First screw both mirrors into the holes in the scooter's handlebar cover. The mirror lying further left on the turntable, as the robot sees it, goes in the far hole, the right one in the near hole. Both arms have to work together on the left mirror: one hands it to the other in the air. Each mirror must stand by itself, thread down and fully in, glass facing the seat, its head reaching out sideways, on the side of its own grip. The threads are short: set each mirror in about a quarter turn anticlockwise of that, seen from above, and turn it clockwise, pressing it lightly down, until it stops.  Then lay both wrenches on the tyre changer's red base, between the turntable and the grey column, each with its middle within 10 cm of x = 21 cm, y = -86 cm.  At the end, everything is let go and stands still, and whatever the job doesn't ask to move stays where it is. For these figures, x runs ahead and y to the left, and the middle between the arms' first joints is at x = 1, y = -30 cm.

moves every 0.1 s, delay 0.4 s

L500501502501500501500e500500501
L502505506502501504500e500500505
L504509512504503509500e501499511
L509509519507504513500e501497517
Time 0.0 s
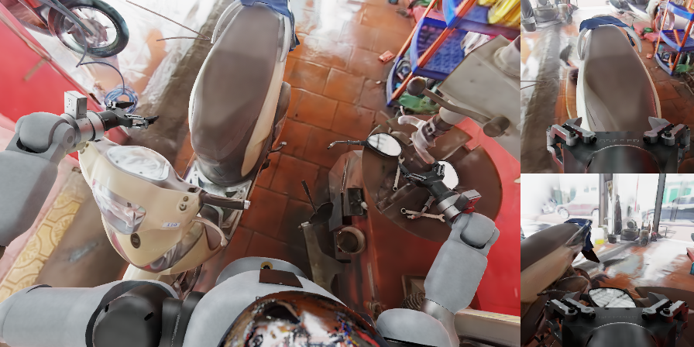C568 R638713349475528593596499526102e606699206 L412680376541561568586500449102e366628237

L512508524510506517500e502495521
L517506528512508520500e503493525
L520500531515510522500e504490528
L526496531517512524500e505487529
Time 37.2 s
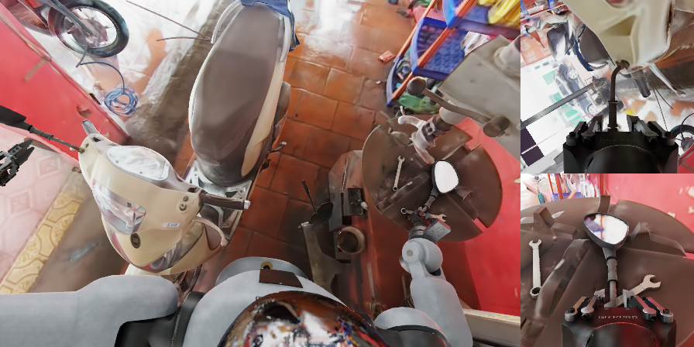C568 R660743305555561556572499431028e614677174 L350657333530532590446583489037e385568235

R501503503 L499498500
R502503504
R503503504
R502502503500500499472
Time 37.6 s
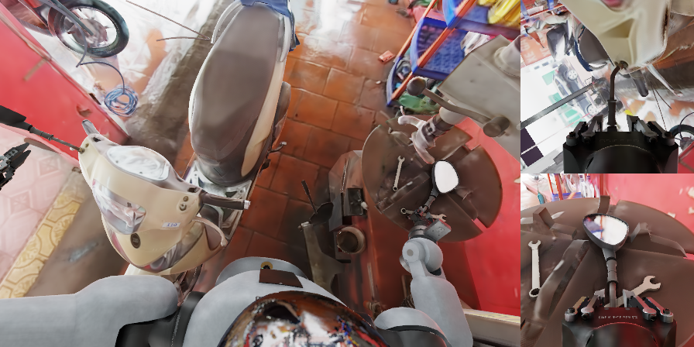C568 R660743305555561556572499431028e614677174 L349656331530532590445583488037e385568232

R500500501500500499472 Le498503493
R499500501500500500482 Le498503493
R499500500500500500492
R499500500500500500492
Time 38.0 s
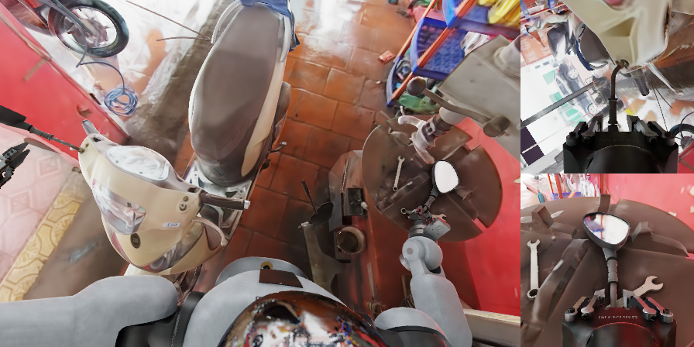C568 R661744307555561556572498431023e614678175 L349656331530532590446583489037e385569230

R500500500500500500492
hold
hold
hold
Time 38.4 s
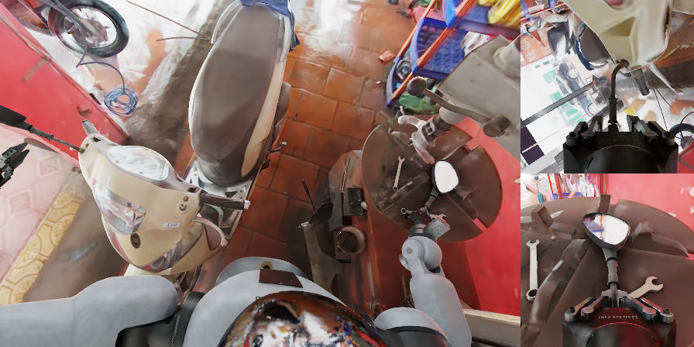C568 R661745307556561556572498431009e614678175 L349656331530532590446583489037e385569229

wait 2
R500496500 L515495501502503500500
R500492500 L529490502503506499500
R500489501 L537487504504508499500
R500492501 L524491504503505499500
R497486502501499498492 L524491503503504499500e502500487
R494479503502499496492 L531489503503506499500e503499484
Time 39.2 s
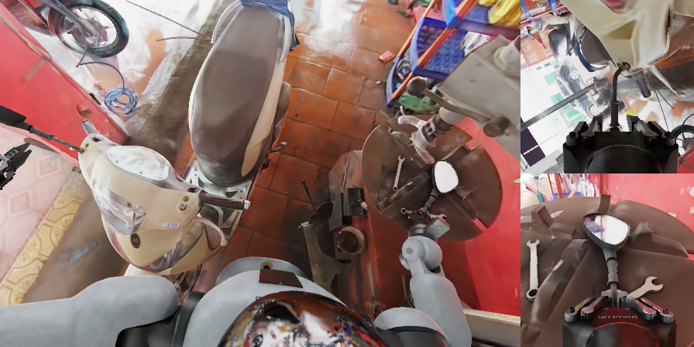C568 R661744307556561556572498431009e614678175 L354655331533530589446584492037e385569227

R492473505502498495492 L538486504504507499500
R495480505502499497492 L525491503502504499500
R489484506502498494492 L525492503502504499500
R483485507503497489492 L531492504503506500500e503499490
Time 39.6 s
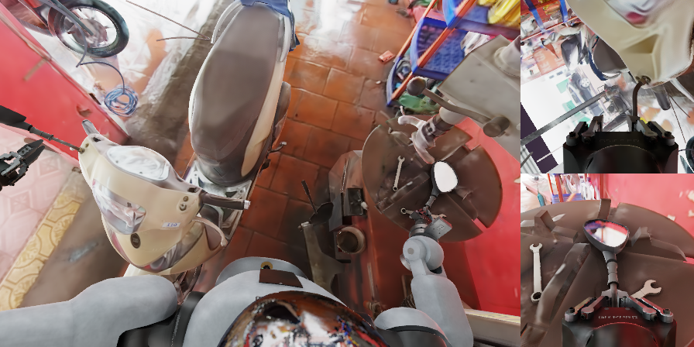C568 R660740306556561556572497431009e614677175 L363652332539527588446584498037e386568225

R474486510504496489492 L539490504503507500500e503499488
R483493506503498494492 L525492503502504499500
R484491507503498494492 L525493503502503499500
R482487509503497490492 L531493503502504500500
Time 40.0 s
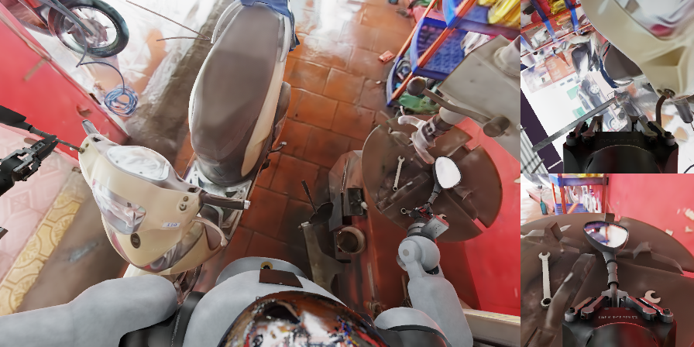C568 R656732308561552560574491433009e614677174 L376649333547524585447585506037e388567221

R474487511504496489492 L540491504502506500500
R483493507503498493492e493509502 L526494502501504500500
R483493507503498493492e492510503 L526496502501503499500
R480489509503498490492 L531496503501503500500
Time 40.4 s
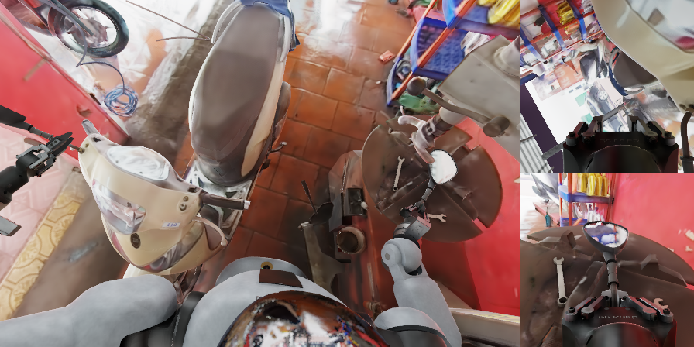C568 R650730310564544563574485435009e613678174 L385646334551522583448585510037e388566219

R473488510504497490492 L540495504501505500500
R483493507503498494492 L526496503500503500500
R483493507502498493492 L526499502499502500500
R480488509503497489492 L531500503499502500500
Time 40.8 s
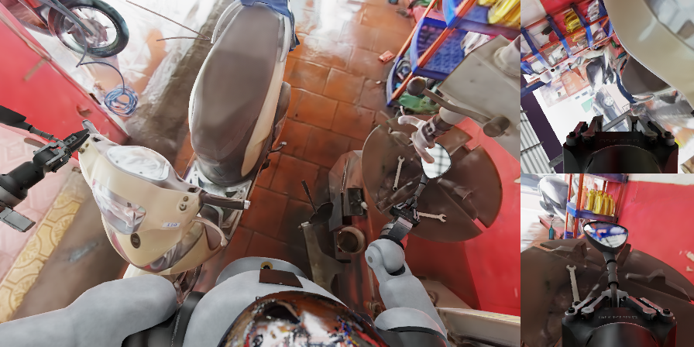C568 R642726313567533567574478437009e611682176 L397645335555521581448585514037e390565218

R472488512504496489492 L540501503499503500500
R483494507502498494492 L526502502
R482493507502498494492 L527502501498502500500
R478488509503498490492e488513508 L532503502498502501500
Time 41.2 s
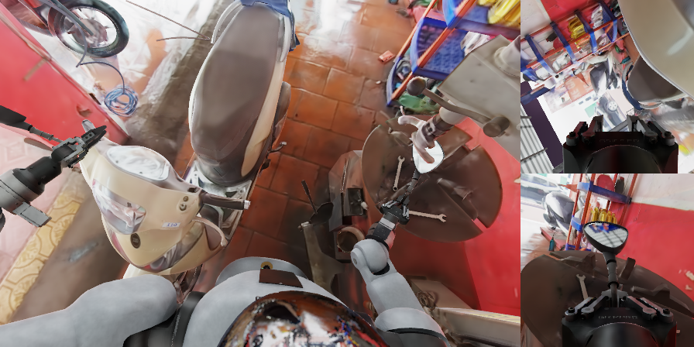C568 R634722316568522570573471438009e609685178 L408643337558521579449584516037e392563217

R471487512504497489492e486515510 L540502502498503501500
R483494507503499494492 L526503501
R483493508502498493492 L526503501498502500500
R478488510503498489492 L532504502497501501500
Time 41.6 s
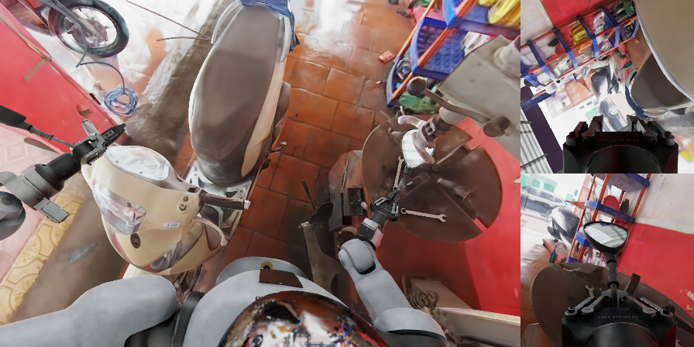C568 R624717320567509574571462440009e606689182 L421644338560522577448584516037e393562217

R471487512504497488492 L541504501497503501500
R482493508502498494492 L527503499498502501500
R482493508502498493492e489508505 L526504500498502501500
R477488510503498490492e485511508 L532505501497502501500
